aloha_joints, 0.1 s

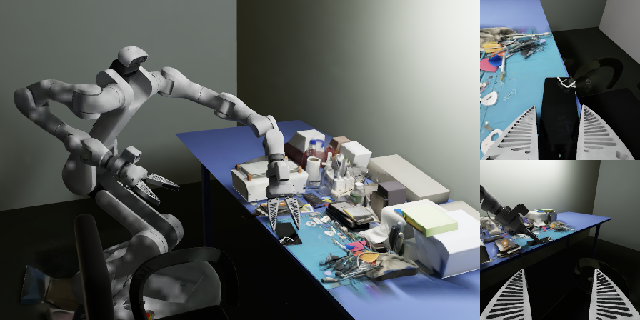R joints -148 7 8 -166 6 1 7, 281 -268 134, 93 -3 -37, -3 -100 0, 119. L joints -20 12 75 -58 -51 44 -23, 682 -149 23, 33 -58 -74, -87 -49 0, 79. Camera 1066 -1665 841, -32 88 -34, 94 34 0
[-0.348, 0.205, 1.307, -1.021, -0.886, 0.768, -0.396, 0.66, -2.589, 0.126, 0.134, -2.903, 0.109, 0.009, 0.121, 0.99]

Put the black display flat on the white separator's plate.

[-0.345, 0.203, 1.310, -1.014, -0.884, 0.762, -0.398, 0.67, -2.589, 0.126, 0.134, -2.903, 0.109, 0.009, 0.121, 0.99]
